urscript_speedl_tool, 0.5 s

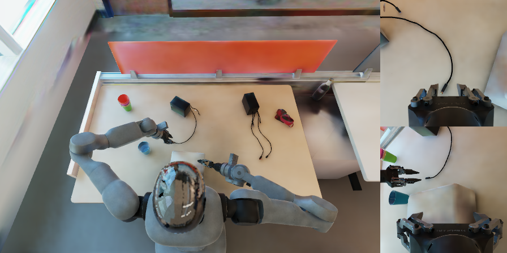R 56 1224 379, -56 72 41, 76 65 -9, 102. L -148 1302 566, 40 91 13, 32 0 -95, 40. Camera 1366, -2 89 46, 100 2 0

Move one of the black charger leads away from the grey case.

speedl(in_tool([0.000, 0.000, 0.000, 0.00, 0.00, 0.00]), a=5) # right
rq_move(0) # right
speedl(in_tool([-0.036, -0.006, 0.074, 0.00, -0.01, -0.01]), a=5) # left
rq_move(155) # left
